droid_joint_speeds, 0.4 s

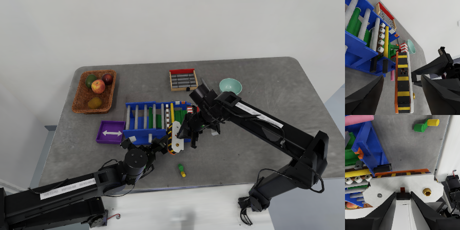R joints 38 85 77 -54 -25 146, 231 -28 203, 6 56 -83, -98 19 6, 21. L joints -68 54 30 3 -30 -69, 206 45 209, 78 -53 -34, -6 -60 80, 55. Camera -134 23 865, 57 -4 -82, -8 -100 -1

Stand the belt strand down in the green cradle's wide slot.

[-0.02, -0.03, -0.04, 0.05, -0.03, 0.11, 1.00, -0.02, 0.01, -0.02, 0.04, -0.05, 0.00, 0.37]
